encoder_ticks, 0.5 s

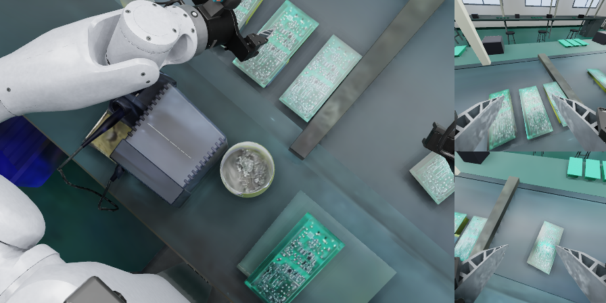R joints -33 -38 27 -97 107 51 -44, 542 -184 172, 52 13 -84, 24 -97 -1, 80. L joints 88 -37 -74 -121 -69 41 30, 483 213 182, 79 -17 -58, -20 -98 1, 83. Camera 167 -5 967, 14 12 -98, 66 -75 0
1674,1611,2353,948,3265,2626,1548,80,3051,1622,1206,672,1262,2514,2386,83

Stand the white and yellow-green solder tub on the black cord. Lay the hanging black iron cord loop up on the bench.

1735,1637,2272,920,3266,2628,1606,76,3373,1764,978,541,1225,2403,2343,83
